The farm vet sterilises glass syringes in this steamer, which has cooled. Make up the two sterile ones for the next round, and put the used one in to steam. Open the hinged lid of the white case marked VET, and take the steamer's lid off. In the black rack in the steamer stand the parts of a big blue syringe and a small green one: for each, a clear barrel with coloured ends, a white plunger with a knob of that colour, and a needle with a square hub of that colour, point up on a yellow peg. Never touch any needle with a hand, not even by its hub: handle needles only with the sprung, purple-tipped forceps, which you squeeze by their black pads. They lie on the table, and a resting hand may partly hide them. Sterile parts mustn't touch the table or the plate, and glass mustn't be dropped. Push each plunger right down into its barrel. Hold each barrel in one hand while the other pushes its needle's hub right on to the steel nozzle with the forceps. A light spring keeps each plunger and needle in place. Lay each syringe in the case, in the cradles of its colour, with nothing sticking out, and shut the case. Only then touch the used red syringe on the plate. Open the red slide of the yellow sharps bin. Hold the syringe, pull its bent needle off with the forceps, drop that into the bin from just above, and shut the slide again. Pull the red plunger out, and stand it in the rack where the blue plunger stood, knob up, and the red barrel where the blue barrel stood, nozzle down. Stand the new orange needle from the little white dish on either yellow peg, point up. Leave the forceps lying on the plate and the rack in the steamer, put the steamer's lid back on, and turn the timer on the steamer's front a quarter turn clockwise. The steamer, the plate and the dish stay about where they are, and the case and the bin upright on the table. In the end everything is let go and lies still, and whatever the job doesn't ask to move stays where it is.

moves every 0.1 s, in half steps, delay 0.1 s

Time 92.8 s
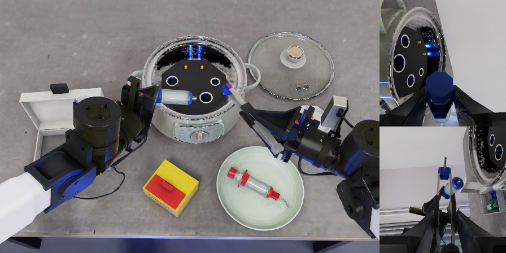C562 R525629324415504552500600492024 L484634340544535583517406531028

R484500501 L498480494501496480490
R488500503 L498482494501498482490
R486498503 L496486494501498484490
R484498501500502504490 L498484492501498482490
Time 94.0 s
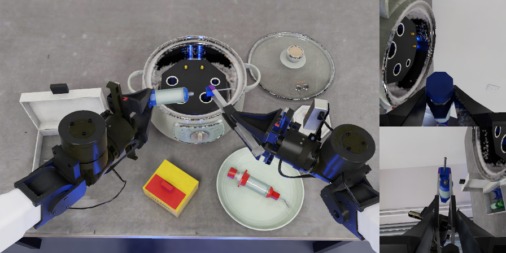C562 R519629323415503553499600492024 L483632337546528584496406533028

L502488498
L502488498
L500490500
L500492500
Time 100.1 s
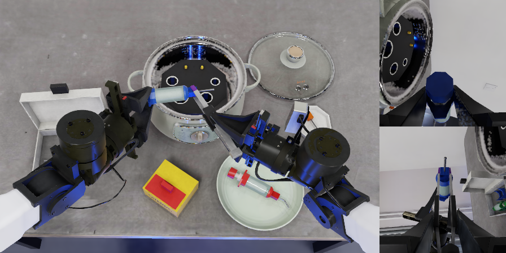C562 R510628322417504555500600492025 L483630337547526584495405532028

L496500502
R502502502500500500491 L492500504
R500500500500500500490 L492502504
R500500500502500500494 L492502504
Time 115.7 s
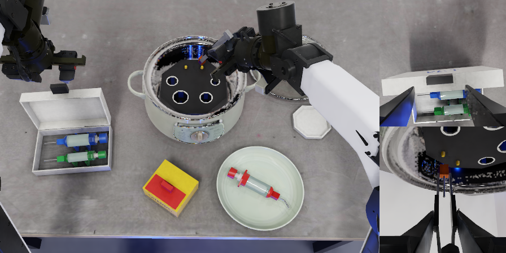C562 R514641373441557557430501428024 L429645355495598518600505501054

R502512504 L498516506500490492500
R502512504 L498518506500492494500
R502512504 L500516504500494494500
R502512504 L502510502498496496500
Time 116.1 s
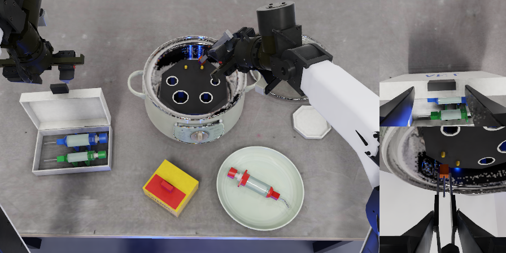C562 R513641373441557557430501428024 L428648356497598519600502506054

R502512504 L502506500
R502510504 L502504500
R502506502 L502504498
L502504498
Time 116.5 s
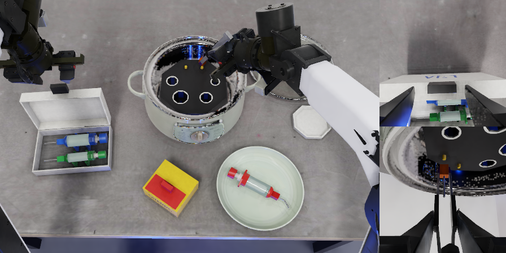C562 R514642374442558558430500429024 L428648356497598519600501507054

L502504498
L502504498
L502504498
L502502498
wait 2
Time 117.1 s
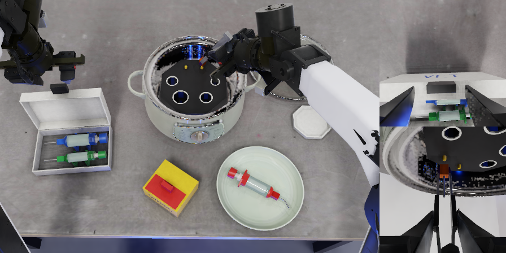C562 R514642374442558558430500429024 L429648356498598518600501507054

hold
R496502504494500494500 L500516500
R492504506490500491500 L502532500
R496506500492500492500 L502530500
R498508494496500496500 L500516504
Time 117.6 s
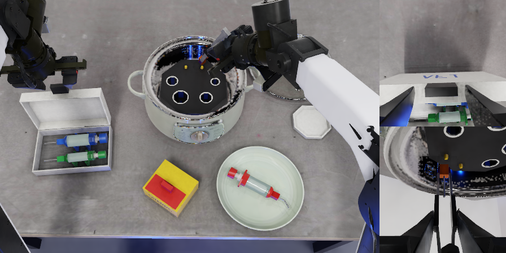C562 R513643375445562556429500430024 L429653355498599516600501507054

R500504498 L500504504
hold
hold
hold
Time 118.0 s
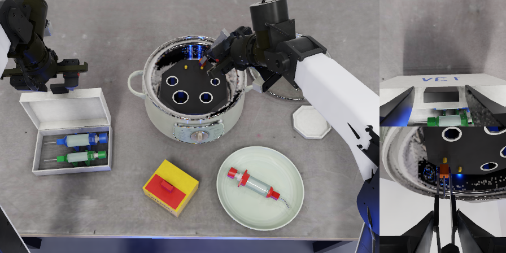C562 R513643375445562556429500430024 L429654356498599517600501507054

L500498500502500500475
L502498500502500500475
L500498500502500500485
L500500500
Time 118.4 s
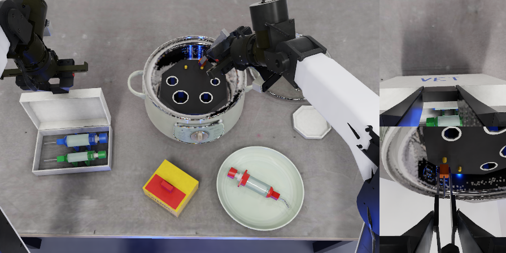C562 R513643375445562556429500430024 L429654356499598518600500507034

hold
hold
L503494474512500501506
L505490446522500503500
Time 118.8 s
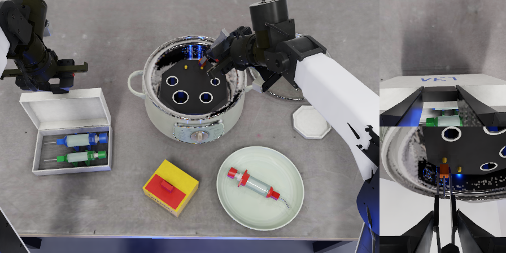C562 R513643375445562555429500430024 L429654355499598520600500507034

L506494428526500503500
L506502426526500503500
L506512430526500503500
L506520430526498503500
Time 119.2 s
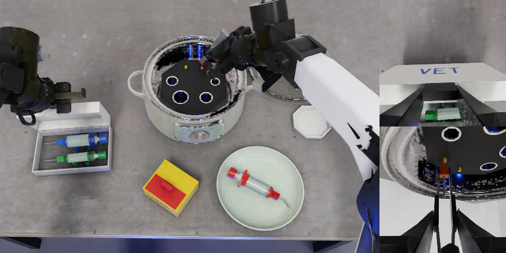C562 R513643375445563555429500430024 L430652343497592539600500507034

L505530432526498503500
L505536436526500503500
L505546442526500503500
L505552446524500503500
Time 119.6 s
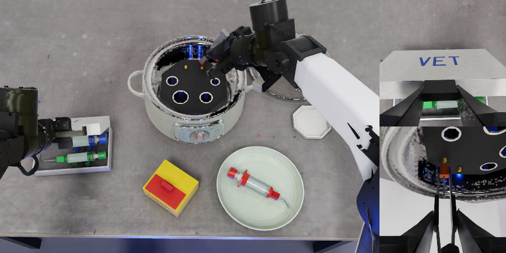C562 R513643375445563555429500430024 L431657330496582557600500507034

L504558454526500503500
L504564458526500503500
L504562470526500503500
L503556480526500501500
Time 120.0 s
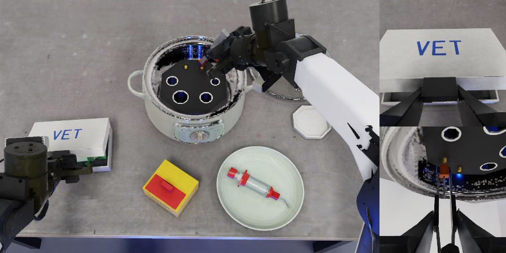C562 R513643375445563555429500430024 L431669320495571570600500508034

L502530492518500501500
L500516500514500501500
L500518498514500501500
L500520498514500501500
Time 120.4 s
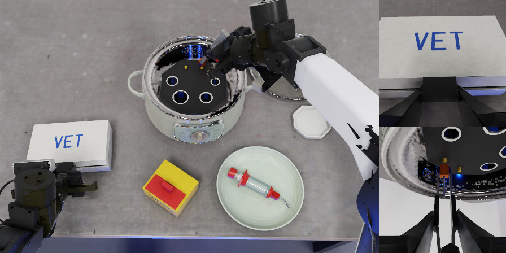C562 R513643375445563555429500430024 L432677318495563577600500507034

L500518500512500501500
L500510500506500502500
hold
L500504498
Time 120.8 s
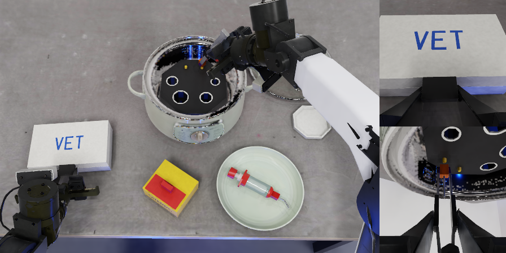C562 R513643375445563555429500430024 L432679318494558581600500507034

L500504498
L500504498
L502504498
L502504498498500500522
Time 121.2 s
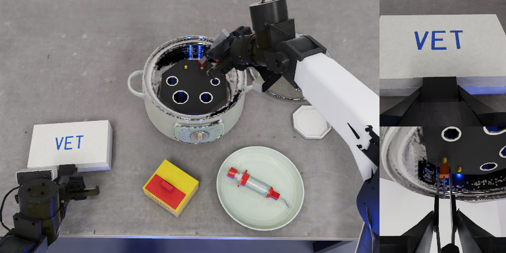C562 R513643375445563555429500430024 L432679318494558581600500508034

L500504496498500500522
L500502498500500500514
hold
hold
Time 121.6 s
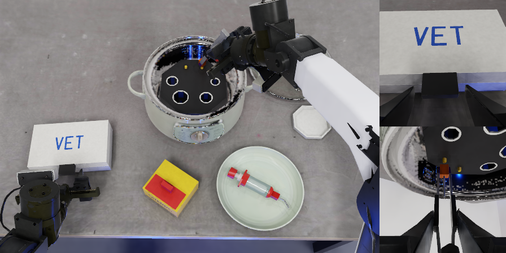C562 R513643375445563555429500430024 L432680318494559580600500508055

L500496502
L500496502
L500484502
L500476502
L500474502
L500480500
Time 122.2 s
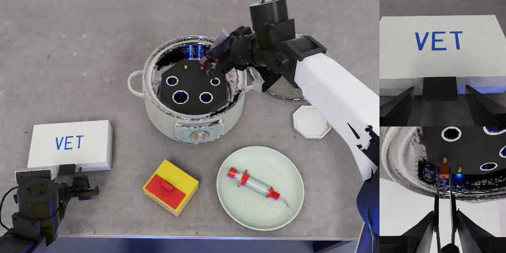C562 R513643375445563555429500430024 L432678318494558581600500508055

L500482500
L500482500
L500480500
L500480500
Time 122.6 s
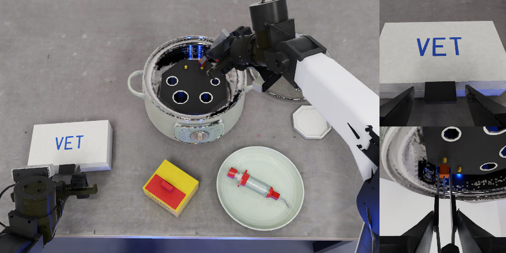C562 R513643375445563555429500430024 L432675318494559581600500508055

L500488500
L500494502
L500494502
L500494502
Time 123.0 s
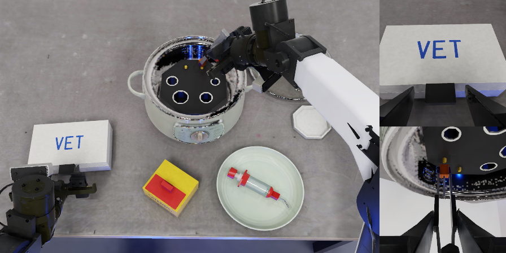C562 R513643375445563555429500430024 L432673318494559581600500507055

L500494502
L500494502
L500494502
L500494502
L500494502
L500496502
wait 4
R500500500500500498500
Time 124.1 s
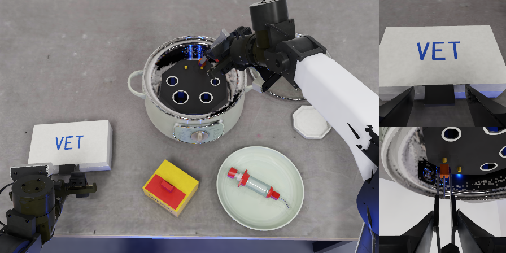C562 R513643375445563555429500430024 L432673318494559581600500507055

R500504500
R500510498
R500512498
R500512500
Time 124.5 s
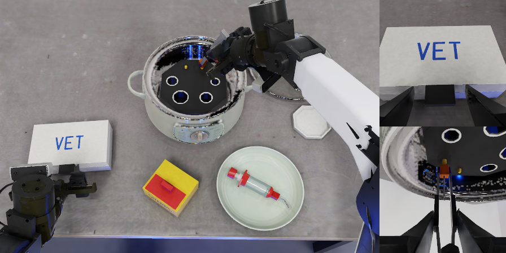C562 R513644374446563555429500430024 L432673318494559581600500508055

R498508502
R498510502
R500508500
R500504500
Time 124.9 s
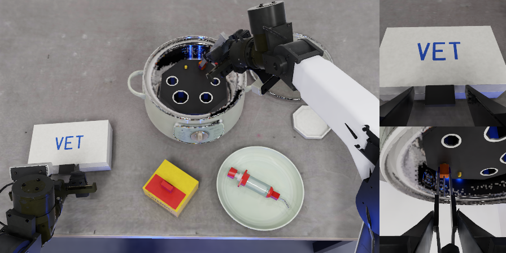C562 R513646374446563555429500430024 L432673318494558581600500508055

hold
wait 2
R500500502502500500504 L528490493496510502500
L555480483490522503500
L555482479488522503500
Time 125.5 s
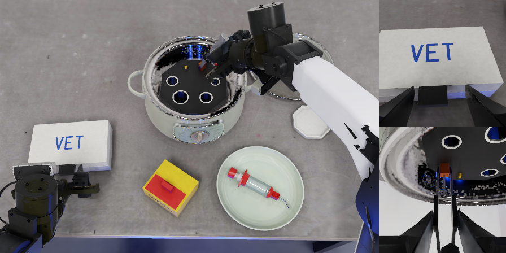C562 R513646375446563556429501430027 L436671317498559581600500502055

L555490477484520505460
L563494475484522505460
L557494477486520505464
L555498477486520505483
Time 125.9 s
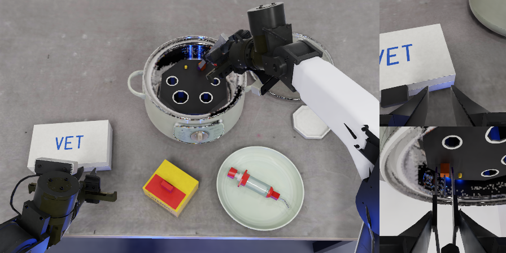C562 R513646375446563556429501430028 L450667313511566575599502484011

L561498477486522505500
L557498479486520505500
R502488496 L559498479486520505500
R506476494 L563498477486522505500
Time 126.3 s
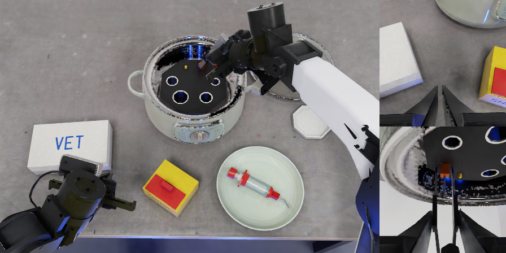C562 R513646375446563556429501430028 L461666310519571568596503471004

R506470492 L557500479488522505500
R508464492 L561500477486524503500
R507464490 L567498475484526505500
R507470490 L561498477486524505500
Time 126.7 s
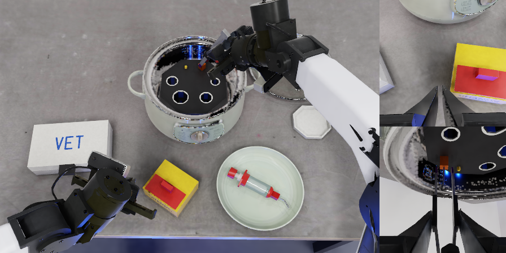C562 R514641373446563556429501430028 L475664306528577558589502455004

R507464490 L559510477486524505500
R509460488 L563522475486526505500
R517466481505490490500 L541518482490518503500
R525476477513480477500 L516506491496508500500
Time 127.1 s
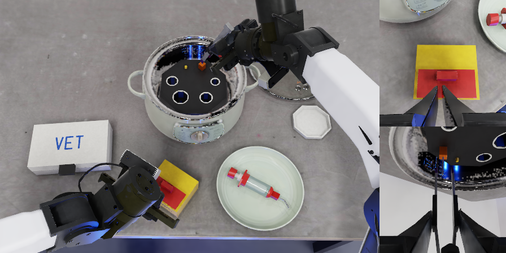C562 R515634371446563556430504428028 L486667302533582548582500443004

R531486474514474469500 L502500496
R531488474516472467500 L502502496
R531488474516472467500
R533488474516470467500
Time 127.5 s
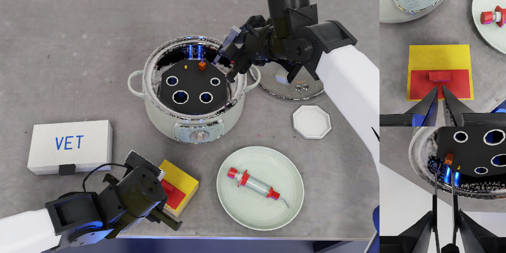C562 R519633367449567553444520420028 L486666302533582548582500443004

R533490474516470469500
R535492474516470469500
R533492474514470469500
R533496472514470467500
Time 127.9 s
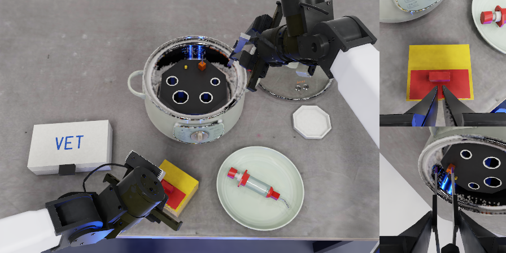C562 R525631363452571550465537414028 L486667302533582547582500443004

R535496472514468469500
R535494472514466469500
R535496472512466469500
R533496472513466471500
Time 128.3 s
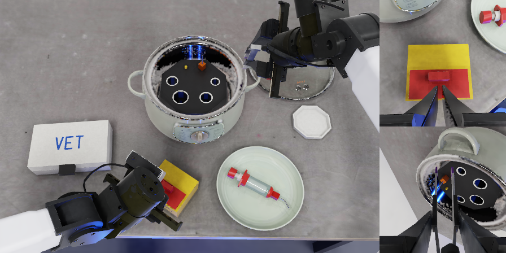C562 R531631358455576547491549413028 L486667302533582547582500443004

R535494472513466471500
R535496472513464473500
R535498472513464473500
R533498472513462473500
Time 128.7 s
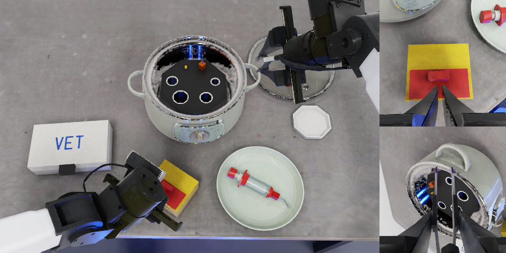C562 R537630354459580544518554418028 L486667302533582547582500442004

R533498470511462473500
R533498470511462475500
R533498470511460477500
R533498470511460477500
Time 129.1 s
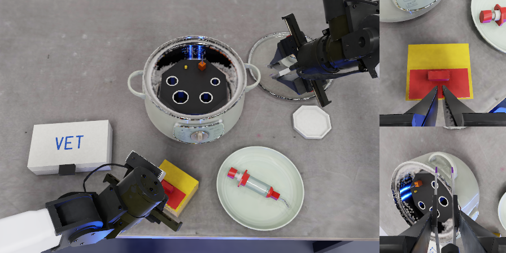C562 R543630349462583540548555431028 L486667302533582547582500442004

R531500470509462480500
R525500475507466484500
R519498479505472486500
R511498485504482492500
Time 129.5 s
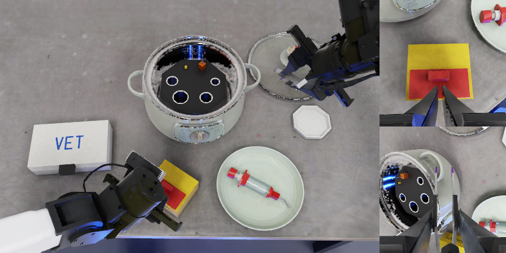C562 R548631345463586536565551444028 L486667302533582547582500442004

R509496488504486494500
R511494487506486494500
R513496485506484494500
R513496485504484494500
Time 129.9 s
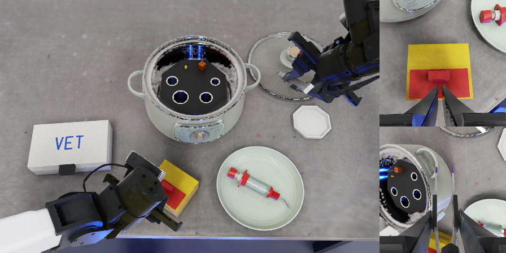C562 R550631343464587534573549453028 L486667302533582547582500442004

R513496485504484494500
R507496490502488496500
R504494494502494498500
R500494496
